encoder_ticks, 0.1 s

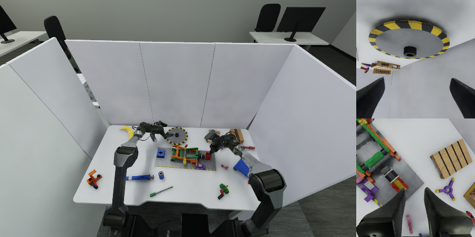R joints 18 105 -75 -1 41 -32, 417 -179 145, 39 13 -91, 72 -66 21, 27. L joints -2 139 -112 -65 50 -85, 572 128 97, 41 -71 -57, 86 51 -3, 99. Camera -95 19 944, 68 4 -73, 5 -100 0
2252,3244,1195,2038,2517,1682,27,2023,3635,774,1308,2622,1075,99

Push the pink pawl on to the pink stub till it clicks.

2191,3201,1295,2098,2456,1833,28,2023,3635,774,1308,2622,1075,100
